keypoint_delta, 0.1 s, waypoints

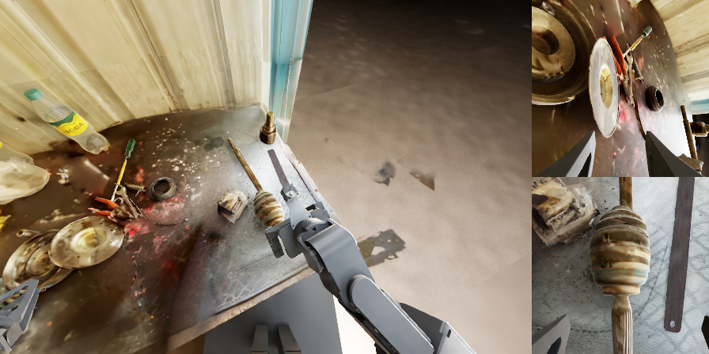R 59 446 127, -26 83 49, 88 0 47, 99. L -501 452 -19, -7 42 90, 49 -77 40, 39. Base. Camera 572, 0 87 50, 100 0 0

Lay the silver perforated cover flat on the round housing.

R500500500496500498504500502 L509533495494463508495478516
